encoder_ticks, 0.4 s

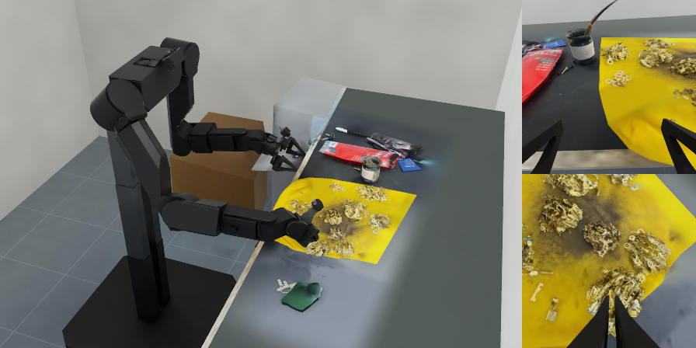R joints -45 16 23 -49 -26 49 44, 606 -143 48, 42 56 -71, 80 -60 0, 6. L joints -4 -6 1 106 5 0 -31, 445 228 67, 94 -1 -34, -2 -100 -2, 99. Camera 899 -1475 1213, -27 78 -56, 94 33 0
1539,2236,2308,1493,1752,2601,2544,6,1999,1981,2057,3252,2101,2050,1690,99

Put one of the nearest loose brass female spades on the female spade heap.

1536,2235,2317,1519,1771,2605,2511,1,1999,1981,2057,3252,2101,2050,1690,100
